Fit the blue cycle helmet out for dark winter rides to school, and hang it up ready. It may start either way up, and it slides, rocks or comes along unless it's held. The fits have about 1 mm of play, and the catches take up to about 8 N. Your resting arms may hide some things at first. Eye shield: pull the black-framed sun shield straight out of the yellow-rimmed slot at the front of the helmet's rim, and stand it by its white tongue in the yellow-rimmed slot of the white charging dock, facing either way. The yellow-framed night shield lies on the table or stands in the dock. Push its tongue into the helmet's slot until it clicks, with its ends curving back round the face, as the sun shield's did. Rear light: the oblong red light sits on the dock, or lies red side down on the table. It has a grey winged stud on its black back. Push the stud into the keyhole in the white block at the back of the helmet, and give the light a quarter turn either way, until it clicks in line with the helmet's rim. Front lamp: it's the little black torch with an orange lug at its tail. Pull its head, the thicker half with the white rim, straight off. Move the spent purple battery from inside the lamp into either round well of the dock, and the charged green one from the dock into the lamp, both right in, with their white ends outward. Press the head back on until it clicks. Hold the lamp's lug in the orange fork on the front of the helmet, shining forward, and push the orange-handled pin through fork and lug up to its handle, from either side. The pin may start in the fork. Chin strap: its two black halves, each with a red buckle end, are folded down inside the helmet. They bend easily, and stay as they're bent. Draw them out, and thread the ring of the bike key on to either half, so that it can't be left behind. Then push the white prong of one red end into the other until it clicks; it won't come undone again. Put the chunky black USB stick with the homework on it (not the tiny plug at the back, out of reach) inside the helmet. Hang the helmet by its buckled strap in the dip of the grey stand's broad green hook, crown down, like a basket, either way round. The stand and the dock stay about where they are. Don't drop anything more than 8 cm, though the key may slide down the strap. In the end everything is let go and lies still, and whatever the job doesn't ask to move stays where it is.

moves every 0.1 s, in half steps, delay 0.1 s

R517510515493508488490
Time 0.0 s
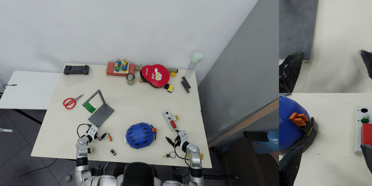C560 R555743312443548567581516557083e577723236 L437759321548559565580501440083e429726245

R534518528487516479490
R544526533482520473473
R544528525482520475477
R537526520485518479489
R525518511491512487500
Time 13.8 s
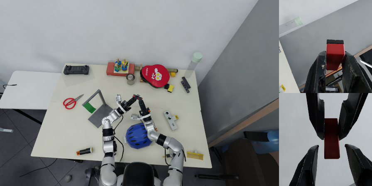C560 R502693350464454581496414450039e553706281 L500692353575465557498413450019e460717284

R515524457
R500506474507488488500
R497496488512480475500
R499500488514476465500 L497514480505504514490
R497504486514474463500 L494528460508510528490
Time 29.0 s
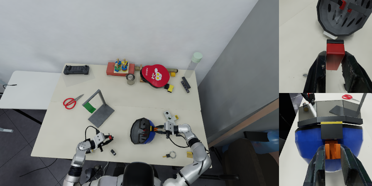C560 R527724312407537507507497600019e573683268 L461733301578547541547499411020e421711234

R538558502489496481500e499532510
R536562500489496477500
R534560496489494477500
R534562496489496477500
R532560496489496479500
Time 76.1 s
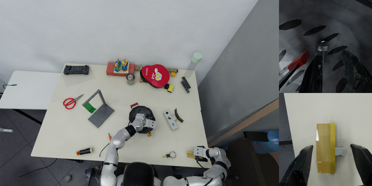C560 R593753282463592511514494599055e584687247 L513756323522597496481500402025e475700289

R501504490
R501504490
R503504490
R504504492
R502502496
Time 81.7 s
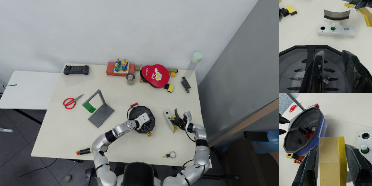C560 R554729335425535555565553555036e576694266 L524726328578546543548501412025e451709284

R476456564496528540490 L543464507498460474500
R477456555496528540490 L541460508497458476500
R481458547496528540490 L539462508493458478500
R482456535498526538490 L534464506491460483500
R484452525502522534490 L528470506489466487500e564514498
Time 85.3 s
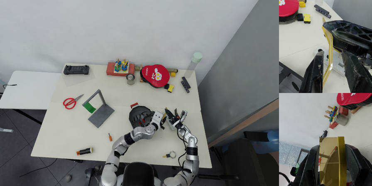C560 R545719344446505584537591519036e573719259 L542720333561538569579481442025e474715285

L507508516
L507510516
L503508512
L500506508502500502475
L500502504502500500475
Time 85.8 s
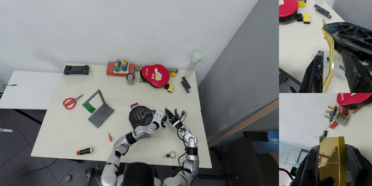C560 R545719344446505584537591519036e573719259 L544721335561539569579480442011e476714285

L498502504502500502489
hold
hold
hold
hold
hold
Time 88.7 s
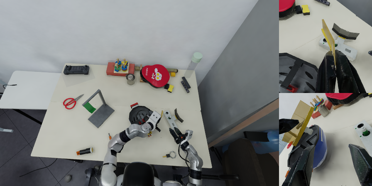C560 R555734317452516586576557531049e573727230 L534722329564552557569493428003e467711287

R451522457511494455495 L466508442490536527498
R447524457511494455500 L462512440488536527498
R442522464514494459495 L454520439489532525498
R440522466514494461500 L448524437489528523498
R450518473510496471500 L457520447491522517498
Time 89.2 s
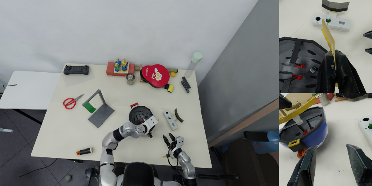C560 R543739308454523586588528539041e570728221 L524725317563568538551501414003e461706288

R444524475510496473500 L478514465493514508498
R437530478512496473500 L493506486496506502498
R434532476512494475500 L498502496e486486499
R443530485513494483500 Le486482499
R453528491511496491500
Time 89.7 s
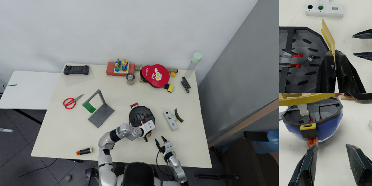C560 R532744305456523587590508543041e566730218 L521726314561571535546504411003e457705288

R462528496510498495500 L506502494494500498498
R468524496508498498500
R474520496508498498500 L496500504
R478518493506496498500
R478516493
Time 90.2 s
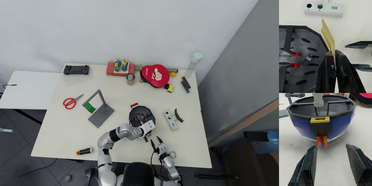C560 R527748305456518588590502544041e562733218 L521727313562571532546501411003e456703288

R478514493504498500500
R478514493504498500500
R480514493
R484510493 Le492490498
R488506493 Le492492498
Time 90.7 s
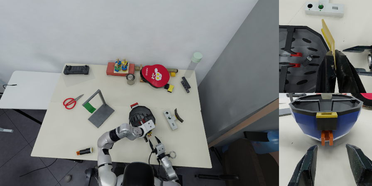C560 R524750306456516588589500545041e560734219 L521726313562571533546501411003e456703288

R490502493
R490502493 L504502496
R490502493
R494502494
R496500496
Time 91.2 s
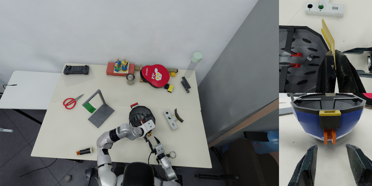C560 R523751305455516588589500546041e560734219 L522726313562571532546501411003e455702288

hold
hold
hold
hold
R495500512502500502500 L500504500500502498498
R491500523 L500506498
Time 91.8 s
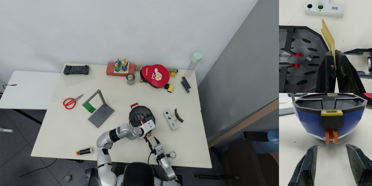C560 R522750305455515588589501546041e560735219 L522727312562571531545500411003e455702288

R491504525502502500500 L500504502500504498498
R493506520 L500500502
R495508514 L498500504
R495508512 L498504502500502498498
R495508512 L500504502
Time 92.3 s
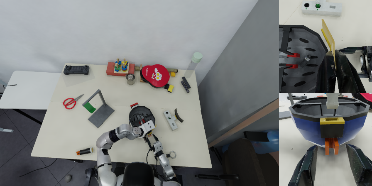C560 R521750310455514588589500545041e558737223 L522728312564571529543498410003e455703287

R495506516 L500504502500504498498
R495506516 L500504502
R497506510
R498506504500500500468
R500504502500500500468 L500496502
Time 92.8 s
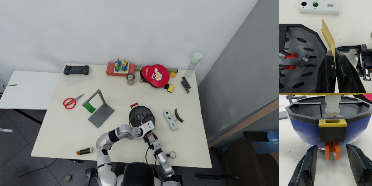C560 R519751312455514588589500545028e557738225 L522730312565571527541497409003e454704287

R500502502500500500482 L500496502
R500500502500500500491 L500496502
R500500502500500500491
R500500502500500500491
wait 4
L500506502
L500512504
L500516504
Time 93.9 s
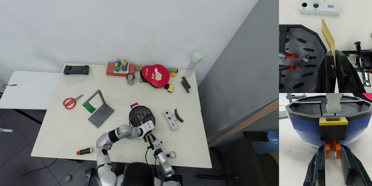C560 R519751312455514588589500545019e557738226 L522729312565570528541498409003e454705287

L500518500
L500520498
L502520498
L502520500
L500520500
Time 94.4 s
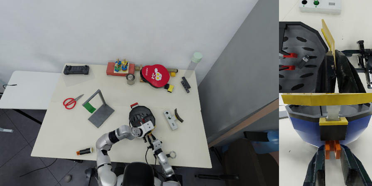C560 R519751312455514588589500545019e557738226 L522733313566570528541497409003e454707286

L500518500
L500518500
L500520500
L500518498
L500512498
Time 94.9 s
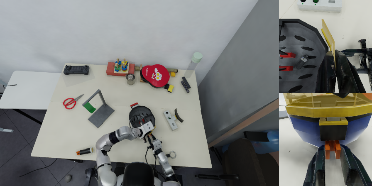C560 R519751312455514588589500545019e557738226 L522736312566570528541497409003e453708286

L502506498
L500506498
L500506498
L500506498
L500506498
L500504498
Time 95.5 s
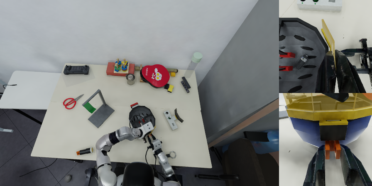C560 R519751312455514588589500545019e557738226 L522736312566570528541498409003e453709286

L500504498
L500504498
L500504498
L500504498
L500504498
L500504498
L500504498498500500520
L500504498498502500520
L500502500500500500513
L500496504
L500494502
L500494502
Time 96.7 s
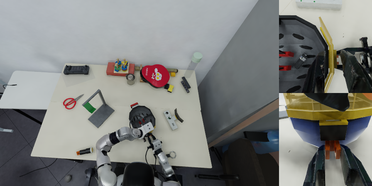C560 R519751312455514588589500545019e557738226 L522737312565571528541498409022e453709285

L500496500
L477472489
L455448481
L436450470500510494500
L436462466501520488500
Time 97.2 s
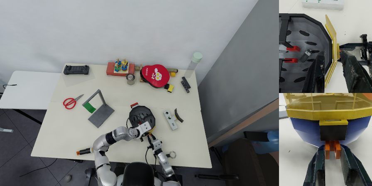C560 R519751312455514588589500545019e557738226 L514731311566570529542498409022e446707282

L434472470503522484500
L431476482507518484500
L431476490509516481500
L432478494509514481500
L430482500509510481505
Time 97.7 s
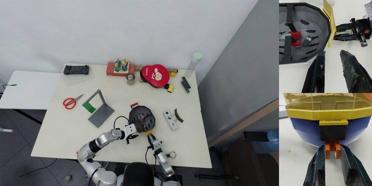C560 R519751312455514588589500545019e557738226 L497728306576561520530493405022e430705269

L428488504509508483505
L427490511509504485500
L425494515509502489506
L421498515507498492506
L421504515506496494500
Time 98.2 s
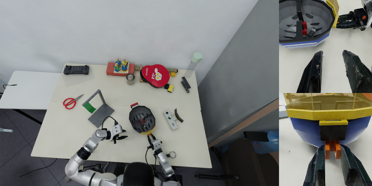C560 R519751312455514588589500545019e557738226 L480729306582553519527492404031e422702255

L419508511504496498505
L418512509504496502505
L416516507502494504500
L416520503502494508506
L416522497501494512506
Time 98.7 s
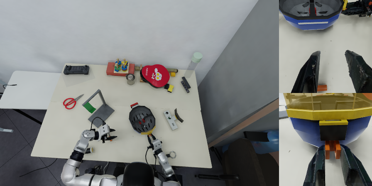C560 R519751312455514588589500545019e557738226 L463733307582553522530492405039e421700249

L418524495499496514500
L417524489499496516505
L417528485497498518505
L417532479495498518500
L419528479497500520506
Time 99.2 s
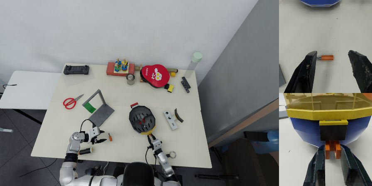C560 R519751312455514588589500545019e557738226 L446738305576562523533495406046e420699247

L418534469493500524506
L420534465493500524500
L420532463494502526505
L419530461494504528505
L421530459494504528500
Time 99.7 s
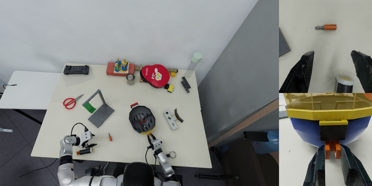C560 R519751312455514588589500545019e557738226 L430745298565574520532498405055e420699245

L423532451492504529500
L425530451492506529500
L431526452492506529500
L448518465493504520500e500488502
L458516467493502518500
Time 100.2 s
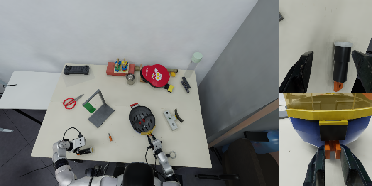C560 R519751312455514588589500545019e557738226 L417750289551585513527499404056e420699245

L462514470495502514500
L464512470495502514500
L466510474495500512500
L470510474493500512500
L473508478495500510500
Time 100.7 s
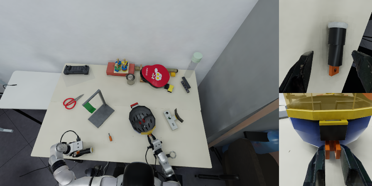C560 R519751312455514588589500545019e557738226 L412752286544589512524501403056e420698245

L475508478493500510500
L475508478493500510500
L475508478493500510500
L477506481495498508500
L483506483494498506500
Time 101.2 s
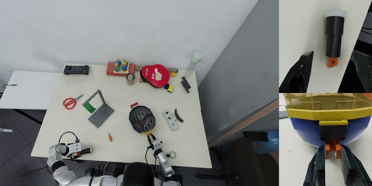C560 R519751312455514588589500545019e557738226 L408753284540591510523501403056e420699245

L487504487496498504500
L489502489496498504500
L489502487494496504500e500488504
L489502489494496502500
L496500494
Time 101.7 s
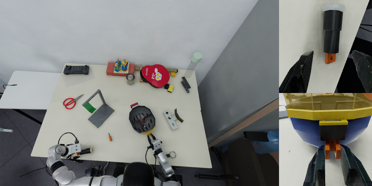C560 R519751312455514588589500545019e557738226 L407754282538592508523499403056e420698245

L496500496
L498500494
hold
hold
hold
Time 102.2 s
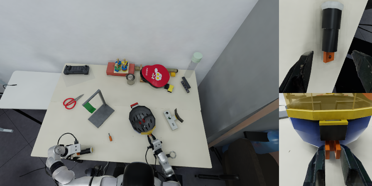C560 R519751312455514588589500545019e557738226 L407754282539592508524499403056e420698245

hold
hold
hold
L506516506500502502500
L511532509
L512540505
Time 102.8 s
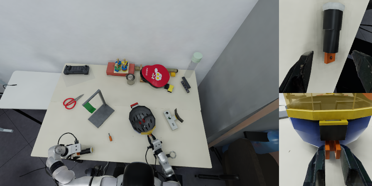C560 R519751312455514588589500545019e557738226 L408755283539592510523501403056e420699245

L510538499496502502500
L508530500
L506526500
L504518498
L504516498
